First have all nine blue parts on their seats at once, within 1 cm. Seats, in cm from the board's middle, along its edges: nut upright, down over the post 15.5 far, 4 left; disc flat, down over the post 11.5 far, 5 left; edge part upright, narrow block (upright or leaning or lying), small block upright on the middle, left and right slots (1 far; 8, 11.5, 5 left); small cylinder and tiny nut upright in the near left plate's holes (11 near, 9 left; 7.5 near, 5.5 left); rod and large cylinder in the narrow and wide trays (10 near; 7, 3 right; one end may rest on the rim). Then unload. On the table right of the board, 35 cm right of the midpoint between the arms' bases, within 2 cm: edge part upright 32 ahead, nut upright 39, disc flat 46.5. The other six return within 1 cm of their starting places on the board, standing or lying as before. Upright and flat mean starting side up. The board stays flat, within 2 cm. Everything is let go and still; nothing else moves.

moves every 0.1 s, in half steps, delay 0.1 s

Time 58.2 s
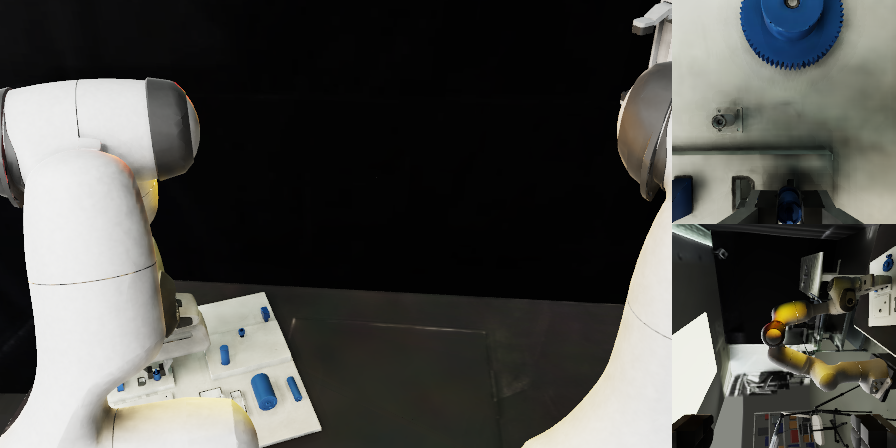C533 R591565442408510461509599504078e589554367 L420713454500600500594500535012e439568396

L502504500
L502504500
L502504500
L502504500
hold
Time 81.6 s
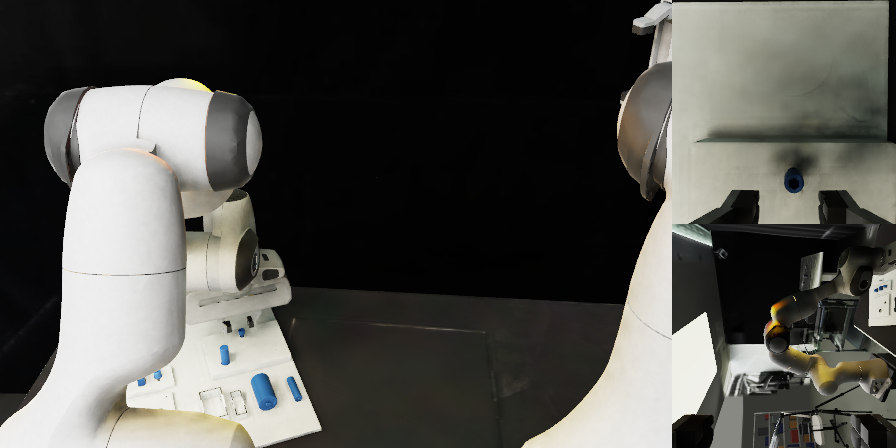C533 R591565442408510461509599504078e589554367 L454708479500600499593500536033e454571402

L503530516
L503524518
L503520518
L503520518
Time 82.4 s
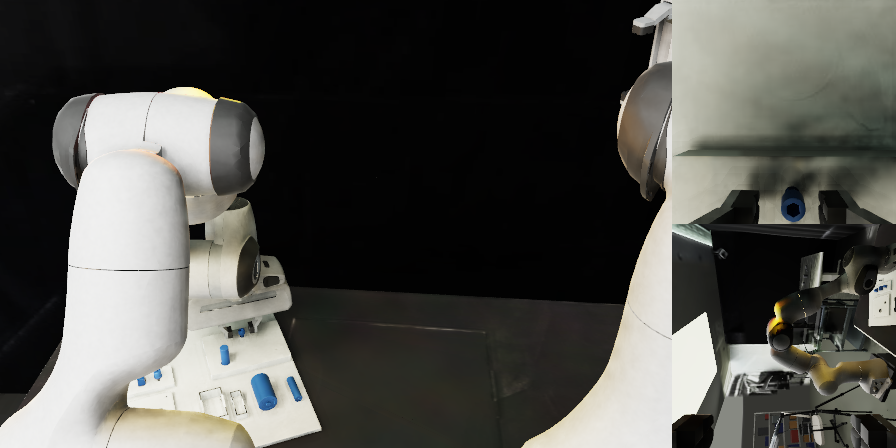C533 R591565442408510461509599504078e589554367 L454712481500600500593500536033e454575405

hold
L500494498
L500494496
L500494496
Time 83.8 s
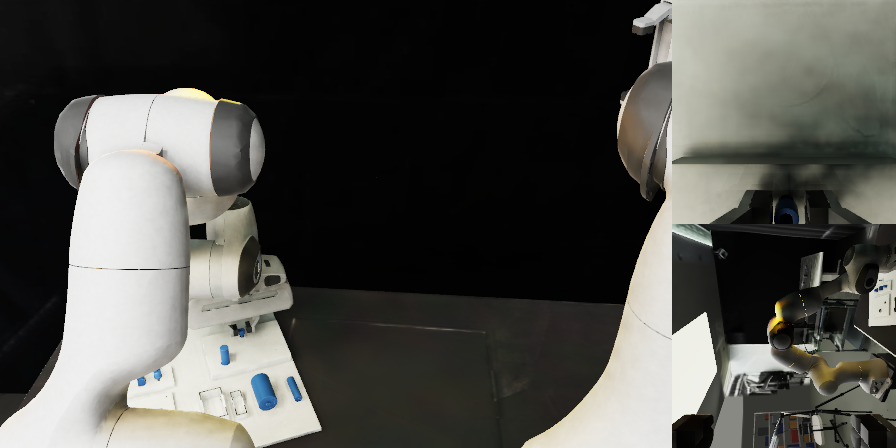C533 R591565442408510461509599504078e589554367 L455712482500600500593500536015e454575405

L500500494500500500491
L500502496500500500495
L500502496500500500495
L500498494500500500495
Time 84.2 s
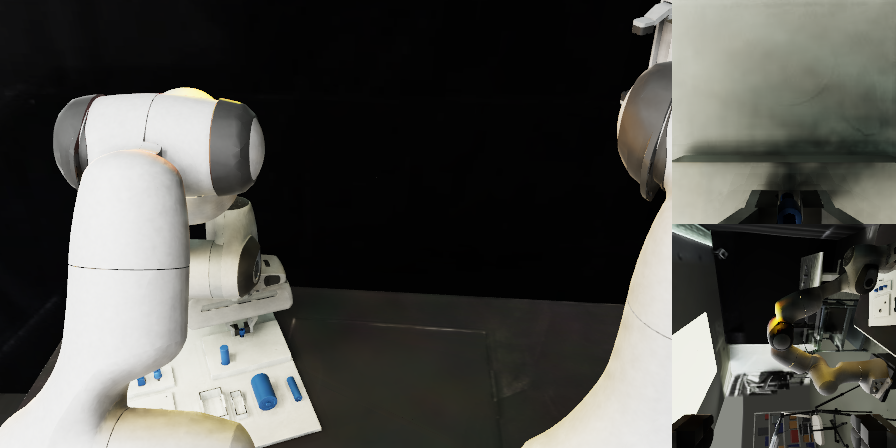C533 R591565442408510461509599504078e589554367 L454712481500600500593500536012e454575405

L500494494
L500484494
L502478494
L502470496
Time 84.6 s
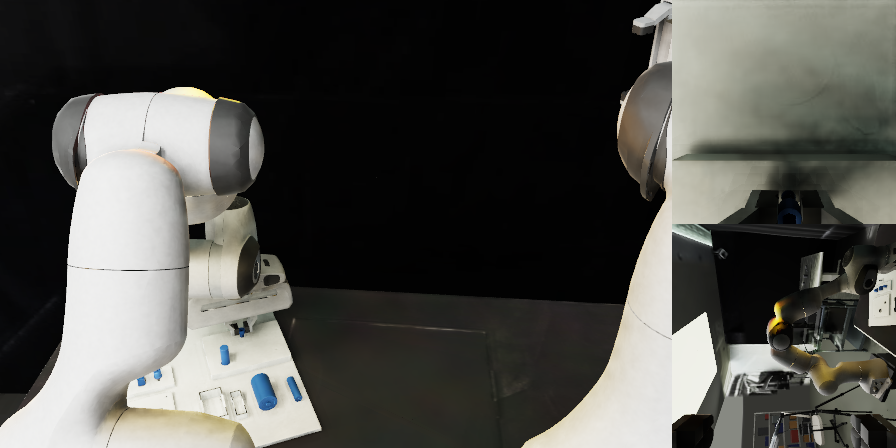C533 R591565442408510461509599504078e589554367 L454711481500600501593500536012e454574404

L502464498
L502472498
L500482500
L500490502
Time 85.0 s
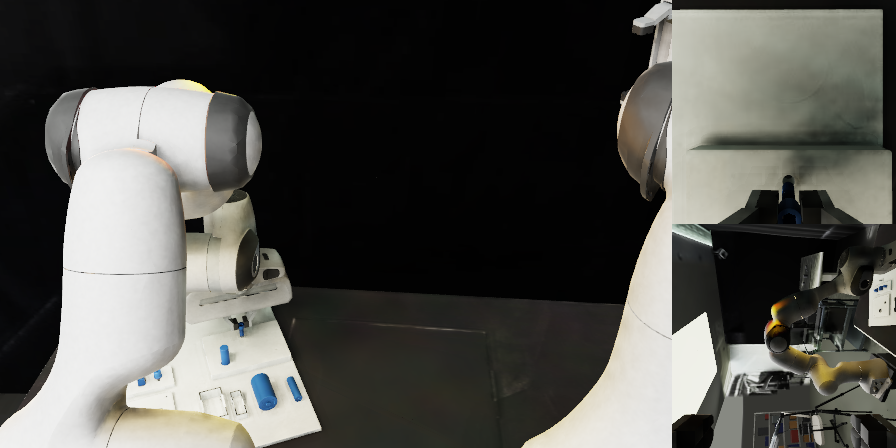C533 R591565442408510461509599504078e589554367 L454707481500600501593499536012e454572402

L500498504
L500500506
L500500506
L501498508
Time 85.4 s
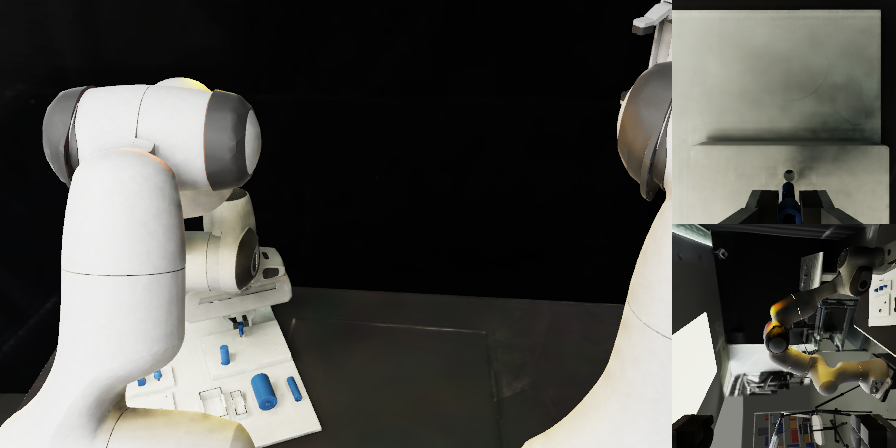C533 R591565442408510461509599504078e589554367 L454706480500600501593499536012e454571401

L501498508
L501498510
L501500508
L500500506
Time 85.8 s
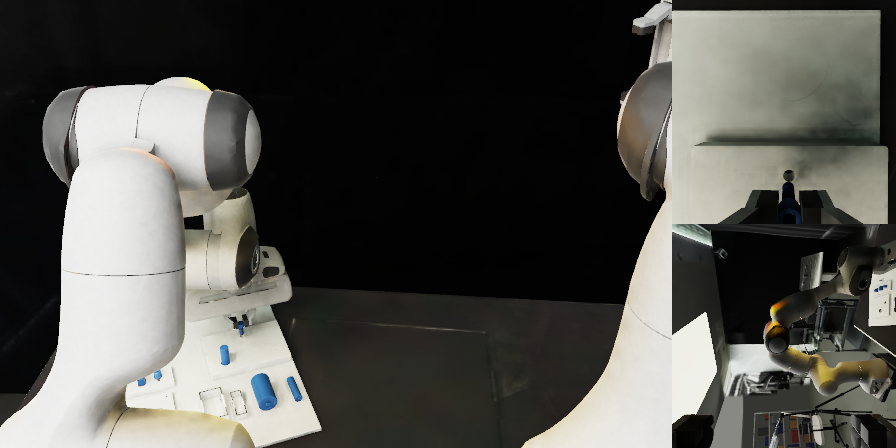C533 R591565442408510461509599504078e589554367 L454706480500600500593500536012e454571401

L500502502
L500504502
L500504500
L500504500
L491488489
L484470475
L461454439
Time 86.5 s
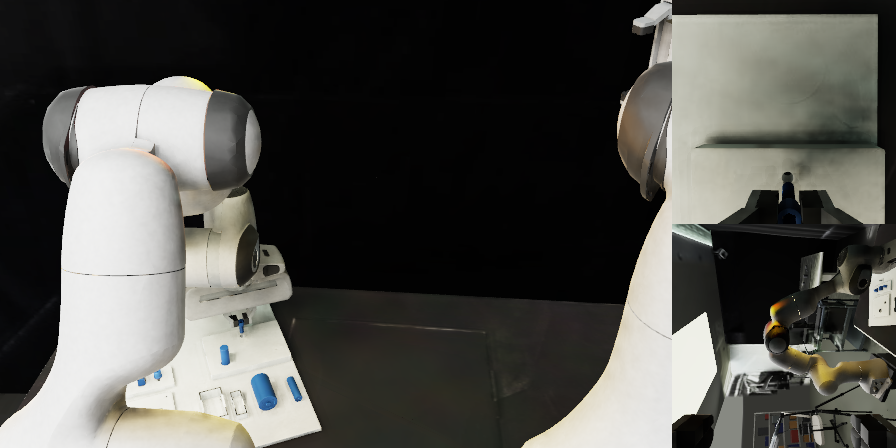C533 R591565442408510461509599504078e589554367 L454706481500600500593500536012e454570401

L440440402498500500490
L417444362
L403450337498502498490
L398470323
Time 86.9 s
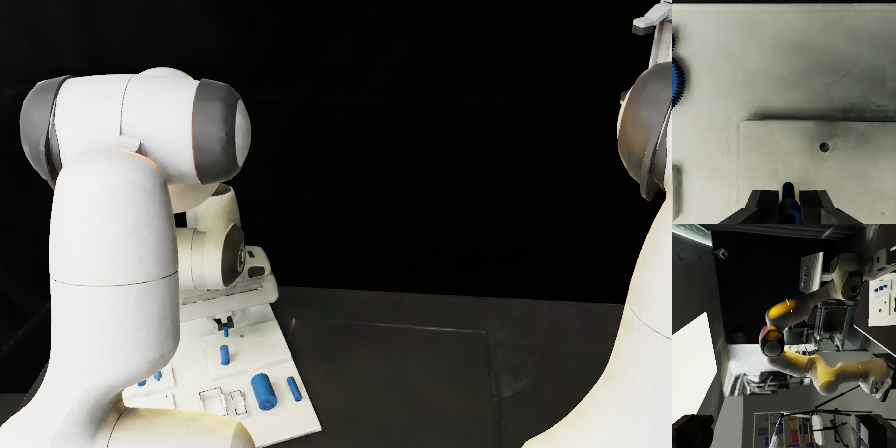C533 R591565442408510461509599504078e589554367 L447701471500600498593501537012e451565394

L400486323
L415508342504502498490
L429522361
L450532398
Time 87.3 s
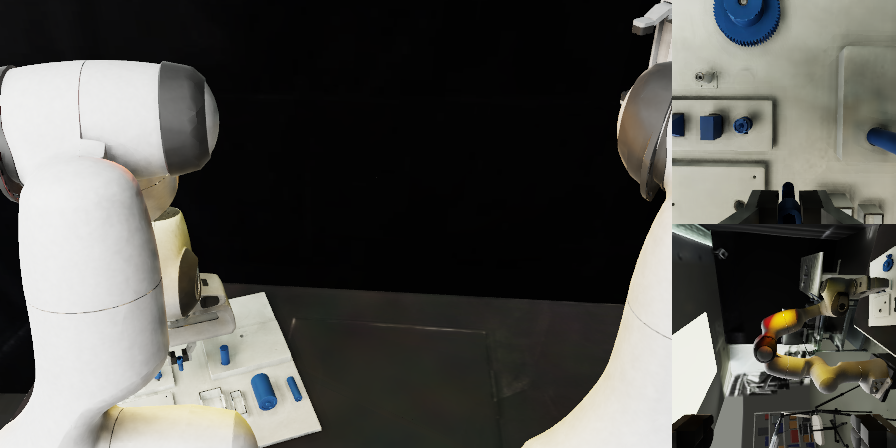C533 R591565442408510461509599504078e589554367 L432700447500600496593501536012e446558383

L464536425
L481536457
L490538479
L497532492
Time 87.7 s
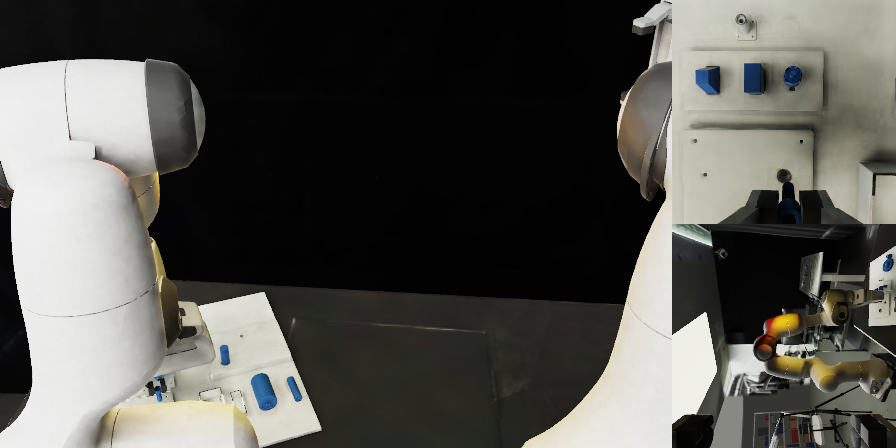C533 R591565442408510461509599504078e589554367 L426705436501600497593500536012e444558382

L500526496
L498518498
L496510500
L494508502
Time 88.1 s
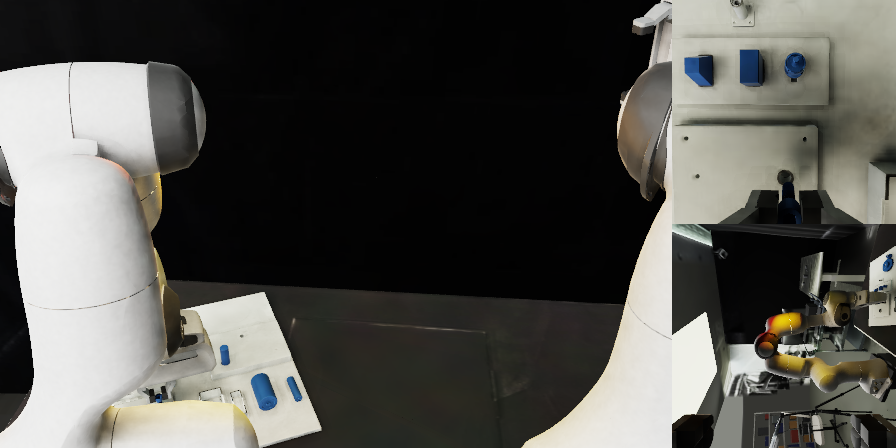C533 R591565442408510461509599504078e589554367 L427707435501600496593501536012e443559384

L494506502
L496506500
L498506498
L500506498
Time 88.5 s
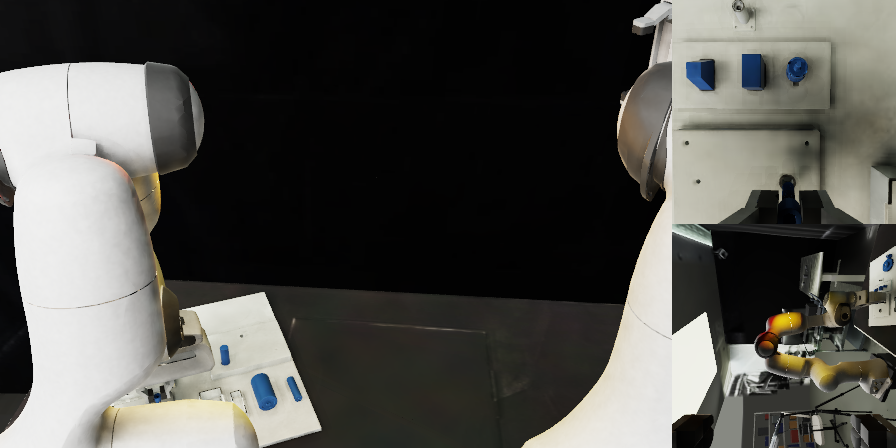C533 R591565442408510461509599504078e589554367 L426708436501600498593500536012e443560385

hold
hold
hold
hold
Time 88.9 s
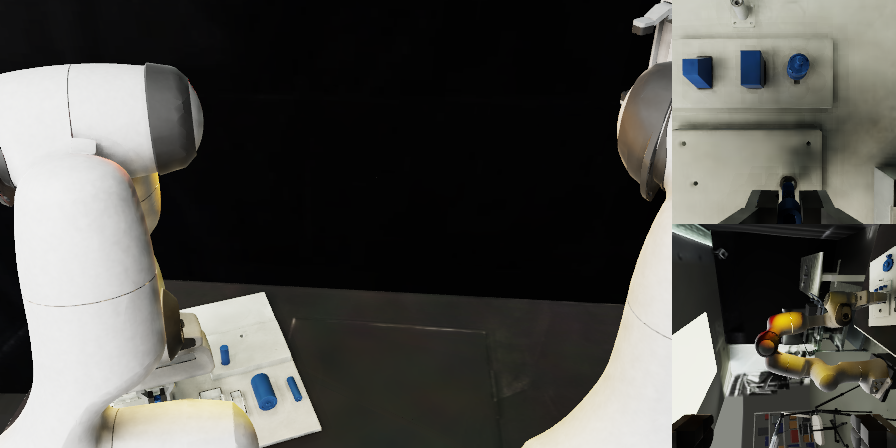C533 R591565442408510461509599504078e589554367 L426709436501600498593500536012e442560386

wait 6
L500500500e500500500
L500504500498500498490e498502504
L500508500e497504508
L502508500e496504506
L502508500
L500508500
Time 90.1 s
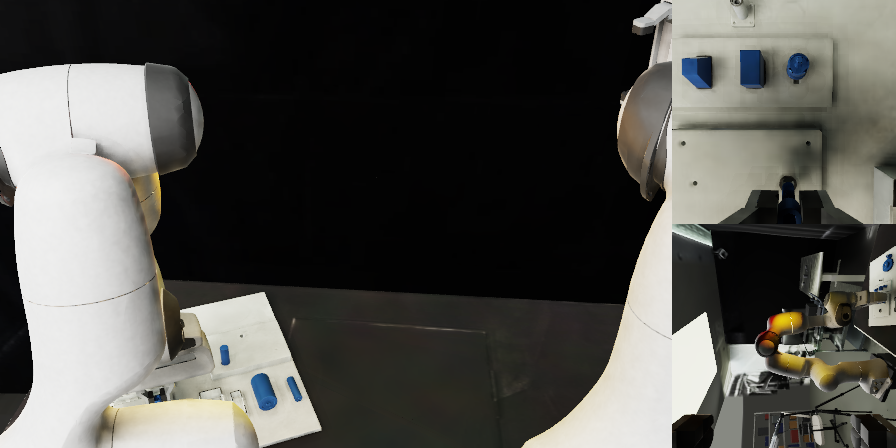C533 R591565442408510461509599504078e589554367 L426709436501600498593499536012e442560386

L500508500
L498508500
L498506500
L498504502
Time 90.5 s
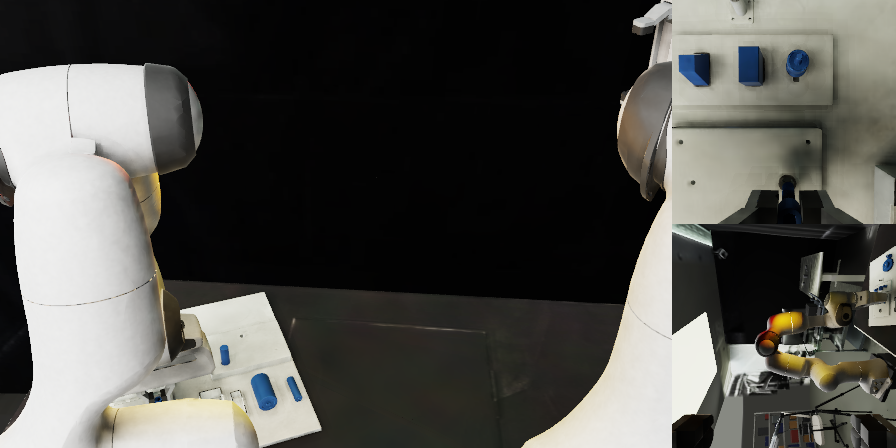C533 R591565442408510461509599504078e589554367 L426709435502600498593499536012e442561386

hold
hold
hold
hold
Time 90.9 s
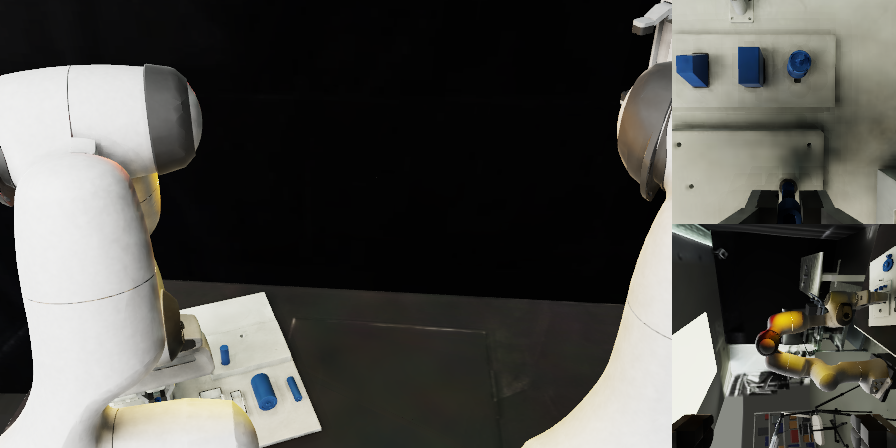C533 R591565442408510461509599504078e589554367 L426710436502600498593499536012e442561387

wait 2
L500500498
L500502498
hold
L500504498
L502506498
L502508498
L500508500
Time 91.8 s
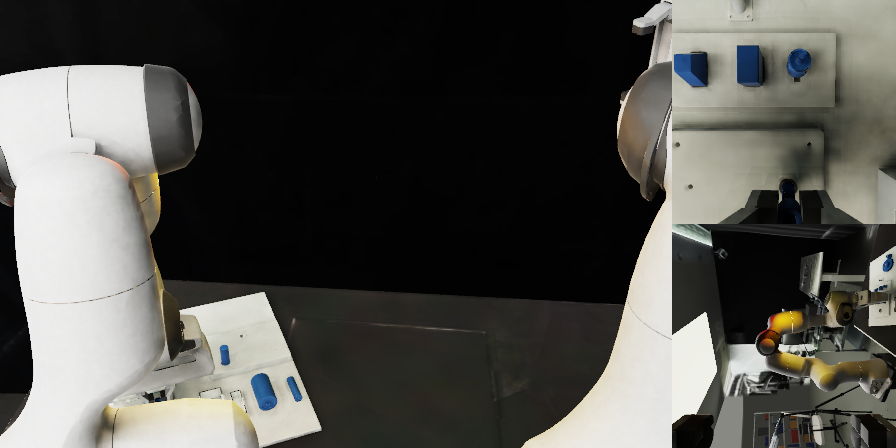C533 R591565442408510461509599504078e589554367 L426710435502600497593499536012e442561387

L500510500
L500512500
L500512500
L500514500
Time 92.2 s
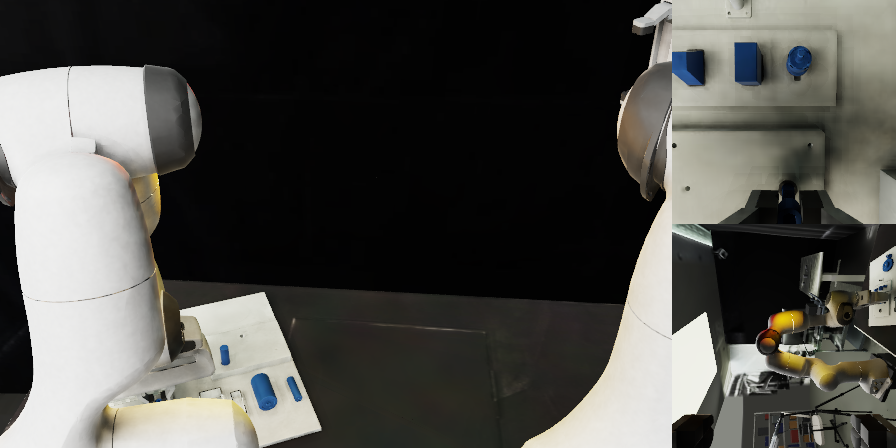C533 R591565442408510461509599504078e589554367 L426711435502600497593499536012e441562388

L500516500
L500514500
L500510498
L500508498
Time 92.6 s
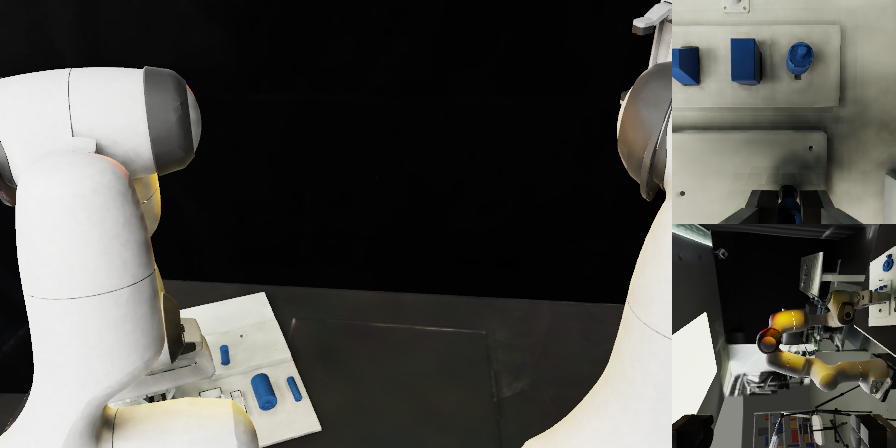C533 R591565442408510461509599504078e589554367 L426712435502600496593499536012e441562389

L500506498
L500504498
L500504498
L500504498
L500504498
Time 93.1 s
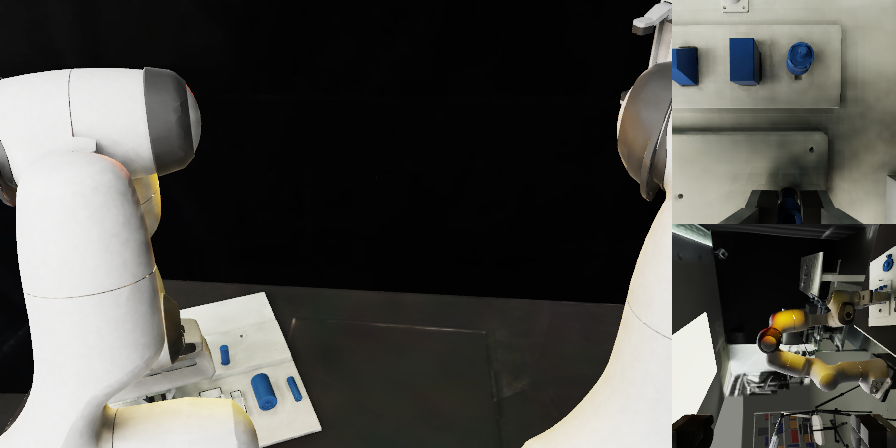C533 R591565442408510461509599504078e589554367 L426712436502600496593499536012e441563389

L502504498
L500504498
L500504498
L500504498
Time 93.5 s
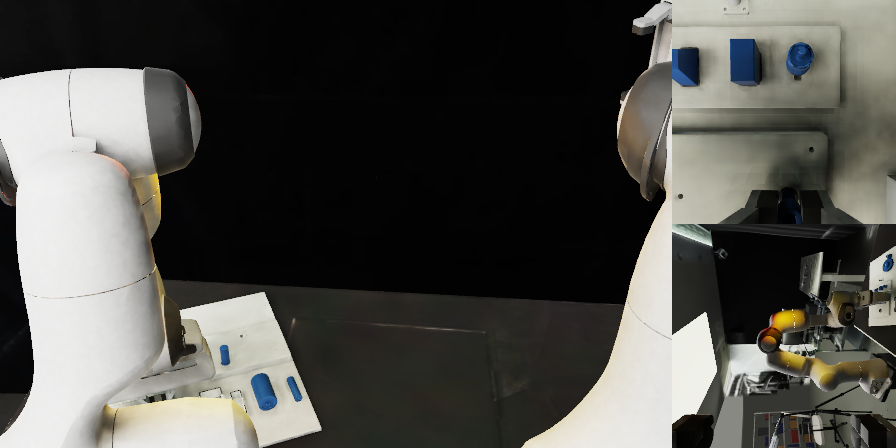C533 R591565442408510461509599504078e589554367 L426712436502600498593499535012e441563389

L500504498
L500502498500500500524
L500498498500500500524
L500478498500500500521
L500454500
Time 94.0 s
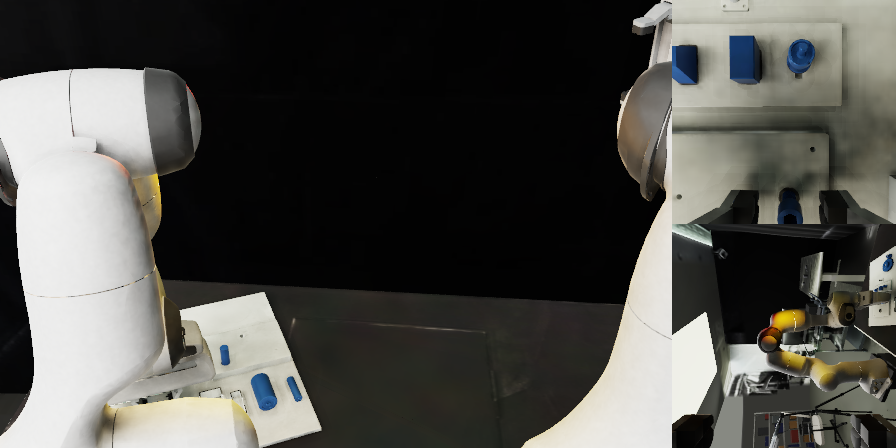C533 R591565442408510461509599504078e589554367 L426713435502600497593499535035e441563389

L507432508
L511412513
L535392537
L557382560
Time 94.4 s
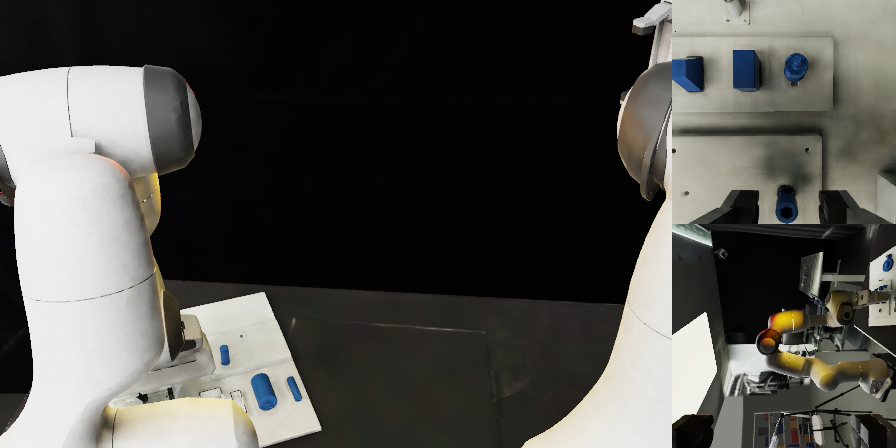C533 R591565442408510461509599504078e589554367 L426709437502600498594499535034e442561387

L585394590502498504500
L603414612504496504500
L601452610502496504500
L594484603
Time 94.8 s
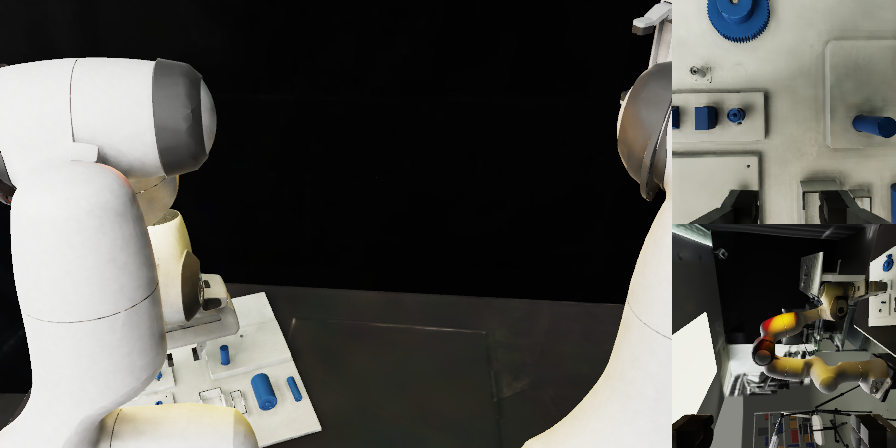C533 R591565442408510461509599504078e589554367 L438697450502600501594498534034e447557380

L568510579496496504500
L545528561496496504500
L523524538494496504500
L510512523496496504500
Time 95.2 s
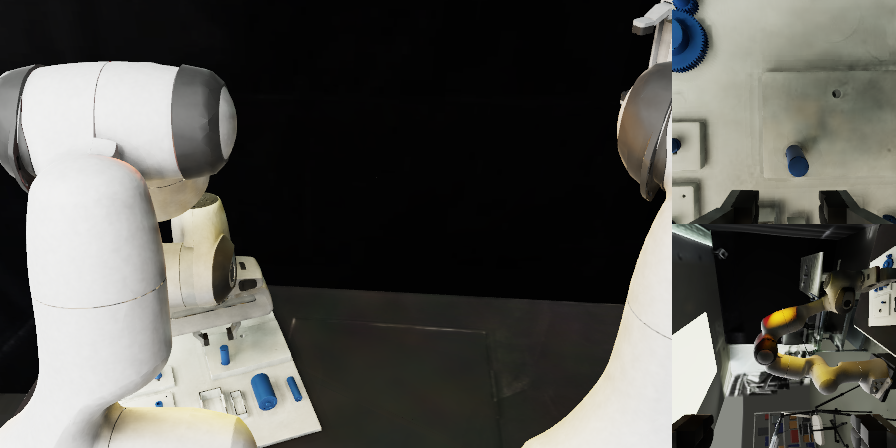C533 R591565442408510461509599504078e589554367 L449698461502600501594498534034e451560386

L503496516498496504500
L503484512500496504500
L503478510500496504500
L503478508500496504500
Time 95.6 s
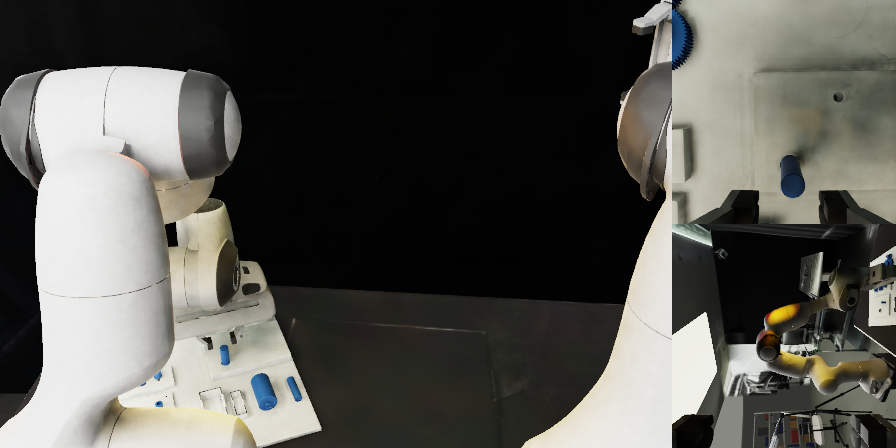C533 R591565442408510461509599504078e589554367 L449702462502600500594498534034e451562390

L502480506
L502482500
L500486496
L498488494
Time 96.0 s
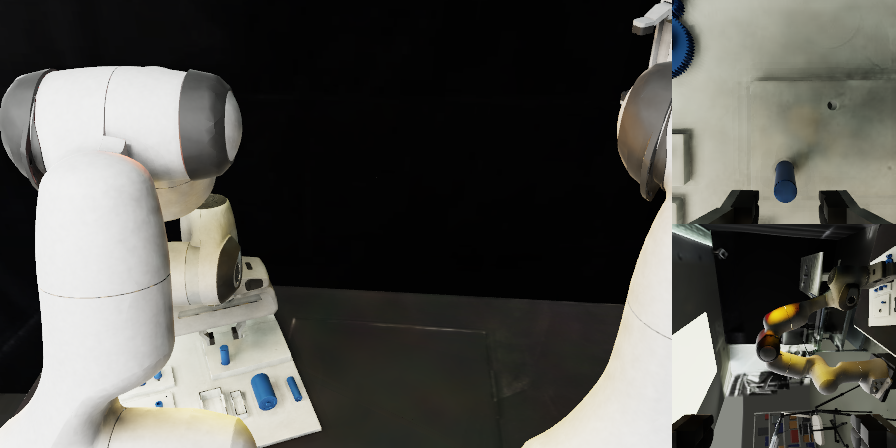C533 R591565442408510461509599504078e589554367 L450700464501600500594499535034e451562390

L496492494
L498496494
L500500494
L502504494
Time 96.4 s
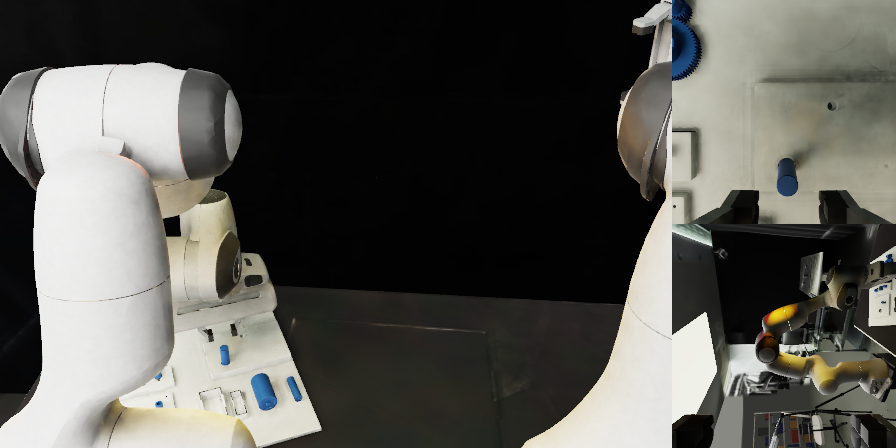C533 R591565442408510461509599504078e589554367 L449699464500600500593500536034e451561388

L502504494
L500502496
hold
hold
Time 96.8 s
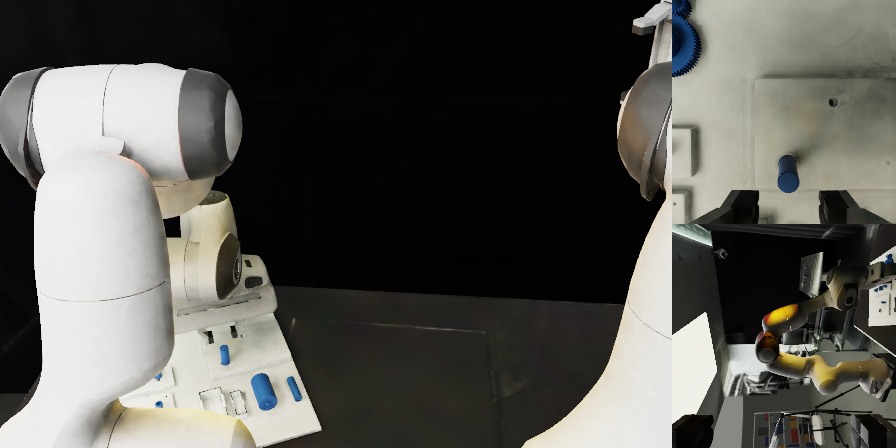C533 R591565442408510461509599504078e589554367 L449699463500600499593500536034e451561388

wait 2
L500512502
L500526502
L500538502
L500550504
L500556506
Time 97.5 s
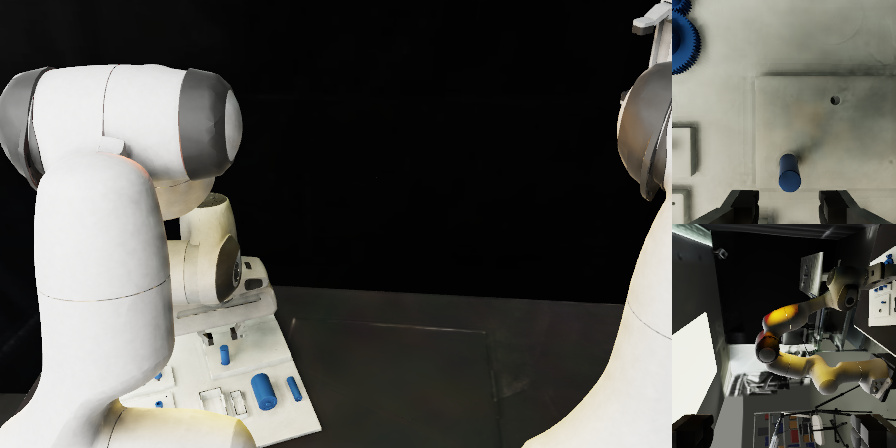C533 R591565442408510461509599504078e589554367 L449700462500600500593500536034e451562389

L501558508
L501552510
L501544512
L501532514
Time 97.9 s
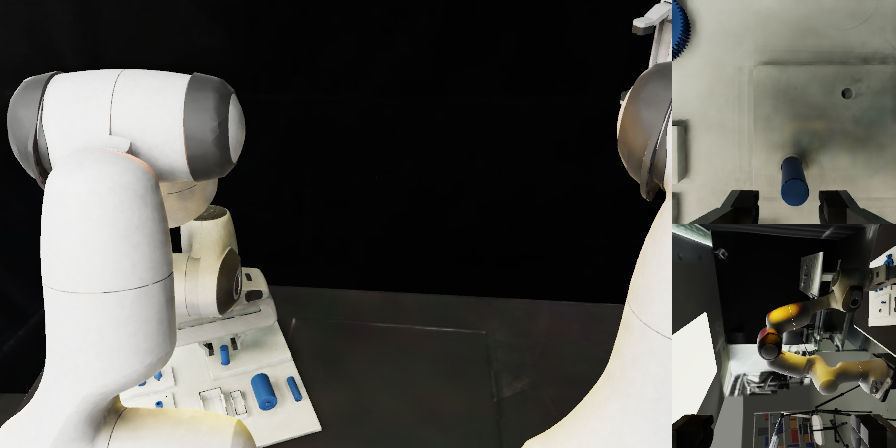C533 R591565442408510461509599504078e589554367 L449705461500600500593500536034e451564392

L501524516
L501520518
L501518518
L501518518
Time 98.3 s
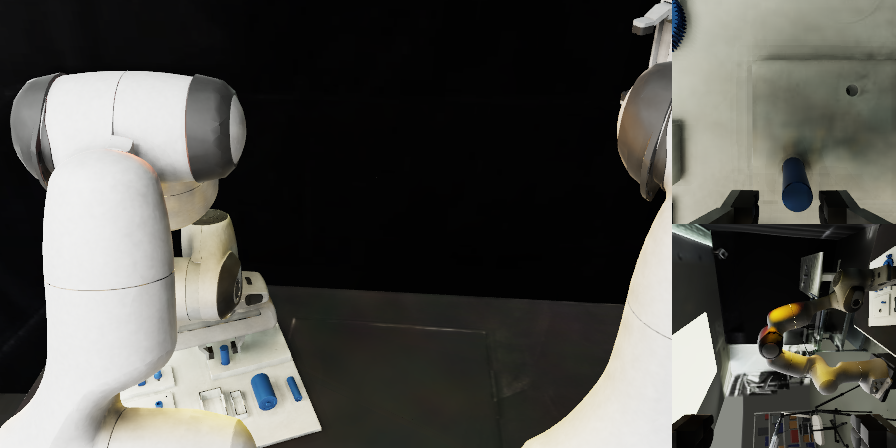C533 R591565442408510461509599504078e589554367 L449706461500600500593500536034e451565394

L503518516
L503516512
L503512508
L502504504
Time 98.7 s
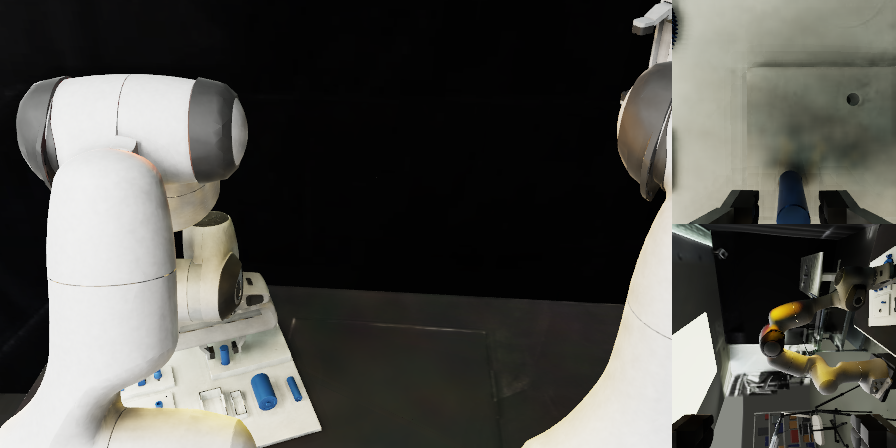C533 R591565442408510461509599504078e589554367 L449708463500600500593500536034e451566396

hold
L502494498
L502494496
L502494496
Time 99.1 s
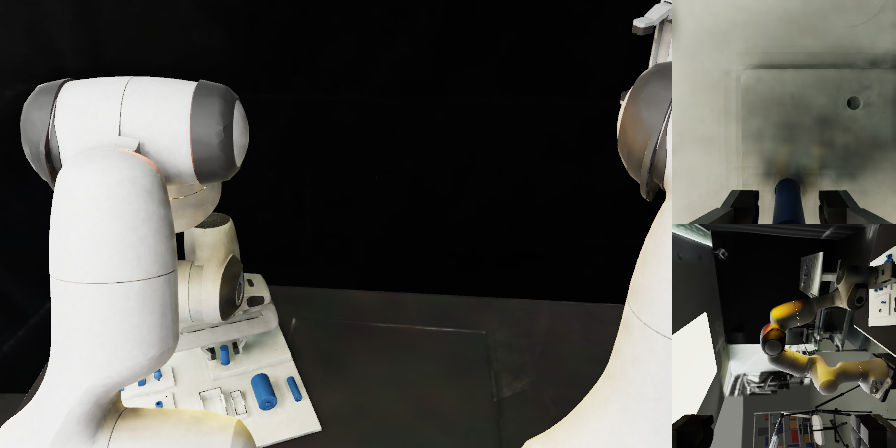C533 R591565442408510461509599504078e589554367 L449709464500600500593500535034e451567397

L500494496
L500494496
L500494496
L500494496
L500494496
L500494496500500500492
L500494496500500500492
L500496494500500500484
L500498494500500500487
L500498494500500500488
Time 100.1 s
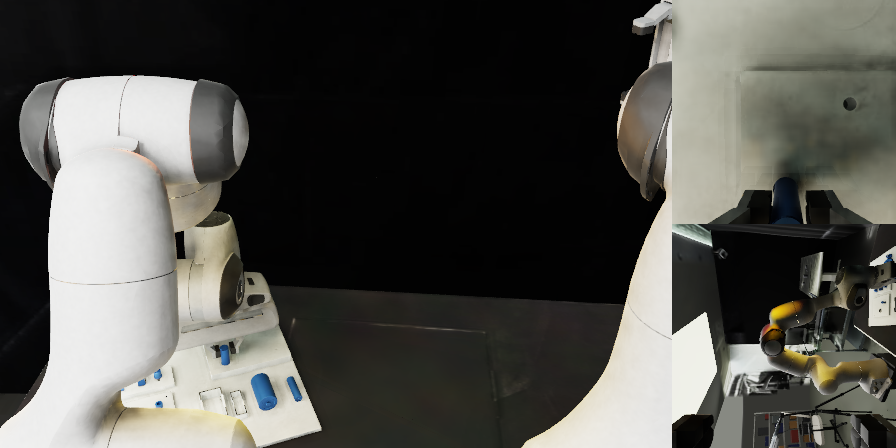C533 R591565442408510461509599504078e589554367 L450709464500600500593500536017e451567396

L500500496500500500490
L500500498500500500494
L500502498500500500494
L500498496500500500494
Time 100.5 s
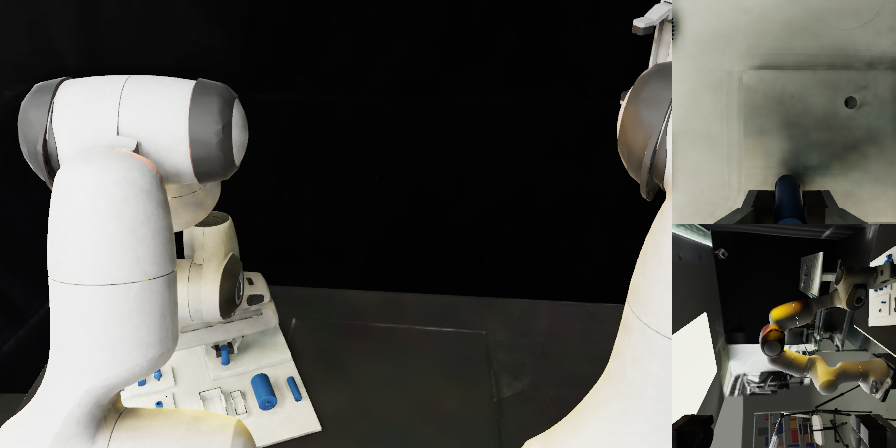C533 R591565442408510461509599504078e589554367 L449708464500600500593500536015e451566396

L500494496
L500486496
L500478496
L500470496
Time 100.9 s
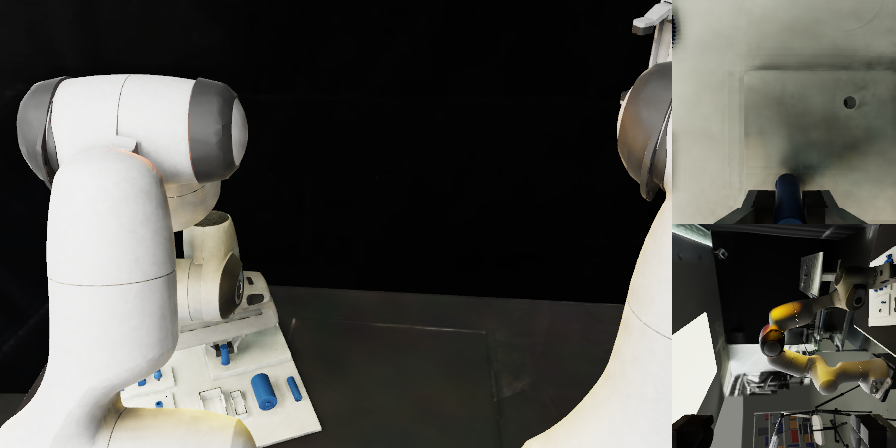C533 R591565442408510461509599504078e589554367 L449708464500600501593499536015e451566395

L500464498
L500472498
L500480500
L500490500
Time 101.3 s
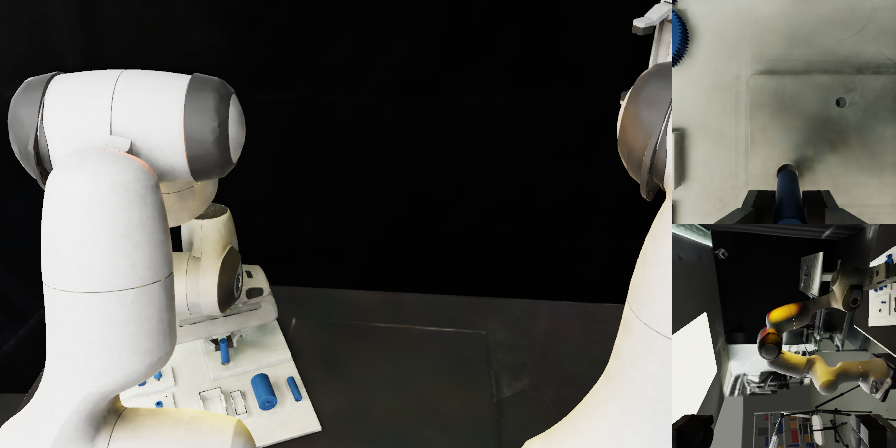C533 R591565442408510461509599504078e589554367 L449704463500600501593499536015e451564392

hold
hold
hold
L500500504
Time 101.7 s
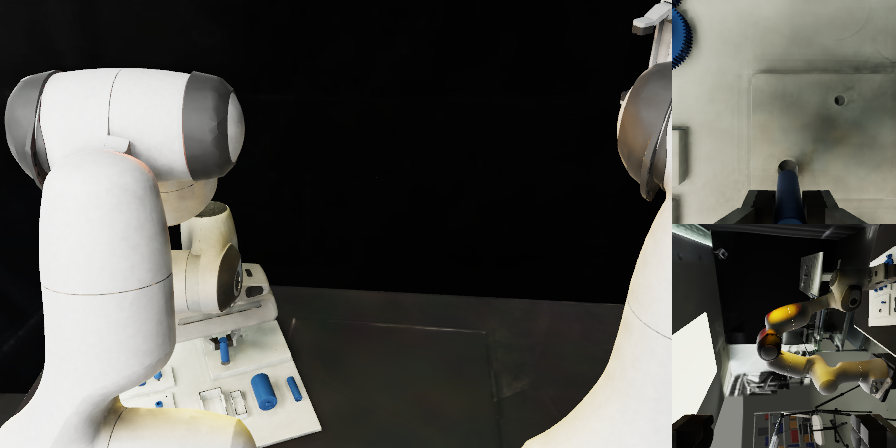C533 R591565442408510461509599504078e589554367 L450703463500600501593499536015e451563391

L500498506
L499498508
L499498508
L498500506
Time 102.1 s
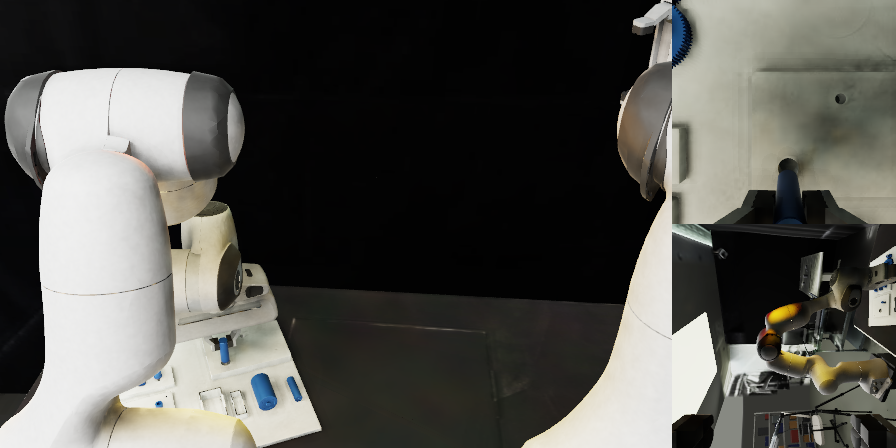C533 R591565442408510461509599504078e589554367 L450703463500600500593499536015e451563391

L500500504
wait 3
L493480492
L489458485
L466432452
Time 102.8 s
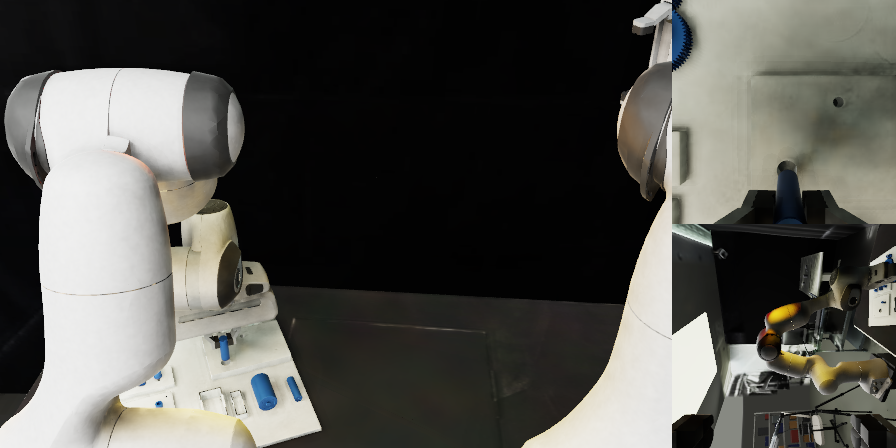C533 R591565442408510461509599504078e589554367 L449702463501600500593500536015e451562390

L446412422
L418422378
L400438347
L392480330
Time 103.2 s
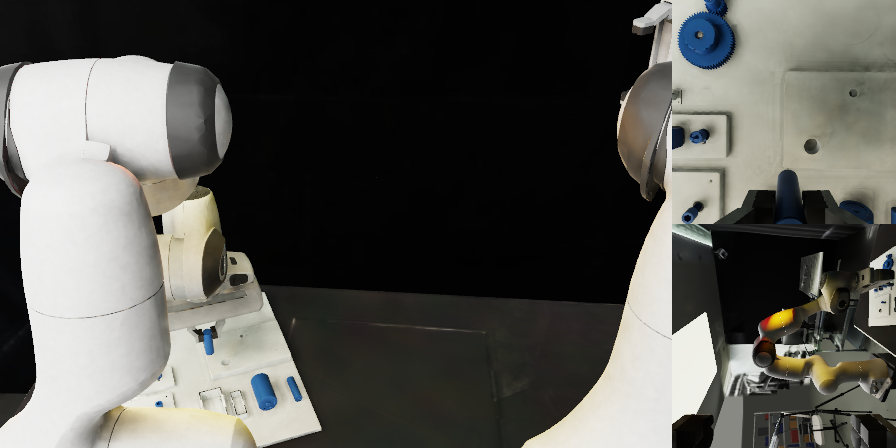C533 R591565442408510461509599504078e589554367 L442693455500600499593500537015e450557380

L394514328
L412548354
L431572381504506502490
L456578419502506502490
